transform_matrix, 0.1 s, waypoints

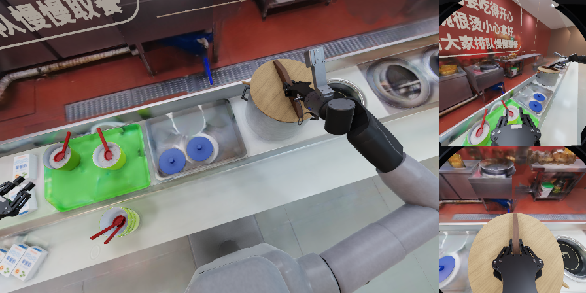R 540 -371 234, 81 -4 -58, -5 -100 0, 18. L 427 452 316, 68 -69 -26, -71 -71 0, 30. Camera 187 4 845, 32 -11 -94, -31 -95 0
right matrix: 0.580 -0.047 0.813 0.540 -0.024 -0.999 -0.041 -0.371 0.814 0.004 -0.581 0.234; gripper: 0.018
left matrix: 0.184 -0.708 0.682 0.427 -0.180 -0.706 -0.685 0.452 0.966 0.004 -0.257 0.316; gripper: 0.030

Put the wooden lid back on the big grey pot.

right matrix: 0.584 -0.045 0.811 0.539 -0.025 -0.999 -0.038 -0.371 0.812 0.002 -0.584 0.226; gripper: 0.040
left matrix: 0.183 -0.707 0.683 0.426 -0.184 -0.707 -0.683 0.453 0.966 -0.001 -0.259 0.316
